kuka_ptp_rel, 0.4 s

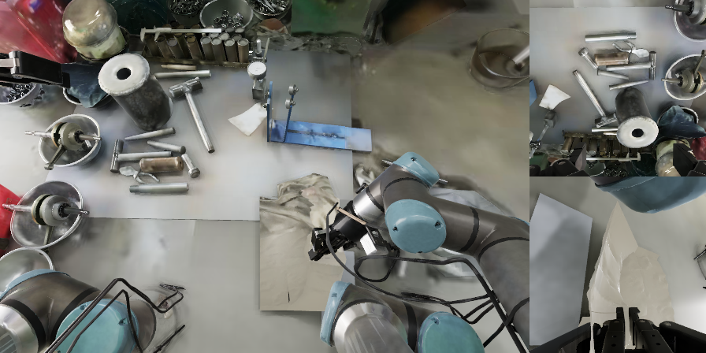R joints 74 -108 147 -93 -67 -31, 171 -106 61, -41 53 -74, 1 82 57, 9. L joints 72 -127 111 -103 -81 -15, 374 366 429, 51 0 -86, 0 100 0, 88. Camera 79 -5 756, 39 4 -92, 3 -100 -3

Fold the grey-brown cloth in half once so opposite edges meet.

R: PTP_REL {A1 0.12, A2 0.00, A3 -0.06, A4 0.06, A5 0.04, A6 0.12}
R: GRIP(0.0)
